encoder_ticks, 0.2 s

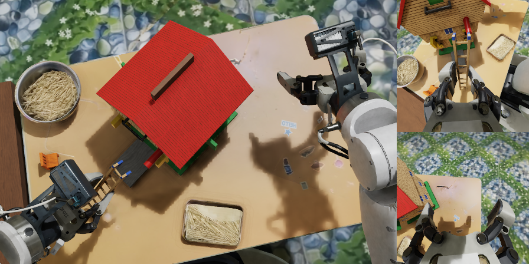R joints -99 -78 93 -127 -76 -4 66, 454 -232 170, 80 14 -58, 17 -99 -1, 126. L joints 121 -55 -86 -121 73 -39 -19, 302 148 116, 46 -71 -53, -86 -50 -8, 26. Camera 164 8 949, 25 -4 -97, -14 -99 0
917,1156,3109,599,1182,2000,2794,126,3427,1426,1075,667,2879,1600,1837,26

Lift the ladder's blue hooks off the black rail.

917,1156,3109,599,1182,2000,2794,126,3387,1513,1124,598,2819,1591,1624,15
